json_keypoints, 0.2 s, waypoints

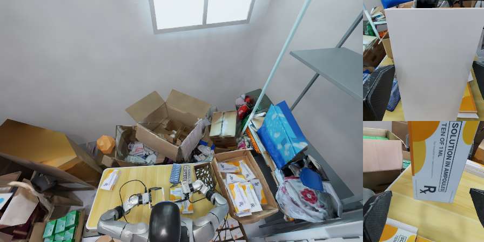R 210 -2 154, -21 97 -12, 95 24 21, 81. L 202 70 178, 13 -99 -10, -98 -11 -19, 75. Camera -49 -63 1125, 67 -3 -74, -7 -100 -3
{"right": {"points": [235.3, -118.4, 168.8, 161.8, -13.9, 143.6, 257.7, 9.8, 164.5]}, "left": {"points": [185.7, 188.1, 190.4, 155.3, 64.5, 169.0, 248.3, 75.3, 186.9]}}

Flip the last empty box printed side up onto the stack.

{"right": {"points": [233.8, -117.2, 171.4, 162.0, -10.3, 150.5, 259.8, 10.6, 171.3]}, "left": {"points": [183.5, 185.0, 189.1, 158.4, 61.0, 175.2, 241.6, 71.8, 189.7]}}
